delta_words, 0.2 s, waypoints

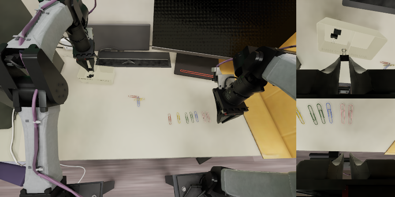R 283 446 171, 0 100 -1, 100 0 7, 13. L -232 459 402, -3 99 11, 99 1 17, 19. Camera 544, 4 87 49, 100 -5 0

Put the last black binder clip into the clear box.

R left 1 tipnear 1 open 1 L left 21 down 26 away 7 cw 8 close 13
